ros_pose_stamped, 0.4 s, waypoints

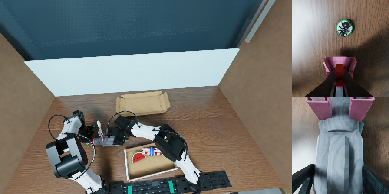R 284 213 58, -2 65 -76, 100 -4 -6, 62. L 292 369 73, -5 0 -100, 100 -5 -5, 10. Camera -45 9 872, 65 -4 -76, -8 -100 -2
right_pose: {position: {x: 0.2845, y: 0.2126, z: 0.0585}, orientation: {x: -0.685, y: -0.640, z: -0.231, w: 0.261}}
right_gripper: {position: 0.0617}
left_pose: {position: {x: 0.2920, y: 0.3693, z: 0.0732}, orientation: {x: -0.723, y: -0.691, z: 0.018, w: 0.014}}
left_gripper: {position: 0.0097}

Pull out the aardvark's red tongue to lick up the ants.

right_pose: {position: {x: 0.2891, y: 0.2146, z: 0.0704}, orientation: {x: -0.688, y: -0.638, z: -0.248, w: 0.243}}
right_gripper: {position: 0.0206}
left_pose: {position: {x: 0.2971, y: 0.3719, z: 0.0781}, orientation: {x: -0.730, y: -0.684, z: 0.009, w: 0.003}}
left_gripper: {position: 0.0000}
